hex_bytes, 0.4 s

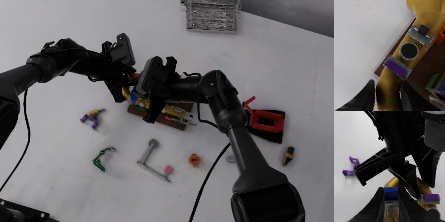R -67 773 340, -76 59 27, 33 -1 94, 13. L -91 838 404, 58 79 16, 26 1 -97, 28. Camera 899, 0 94 34, 100 0 0

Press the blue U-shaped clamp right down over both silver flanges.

7E07FF83480B81A822FFF8038228097DE7FA811FFF
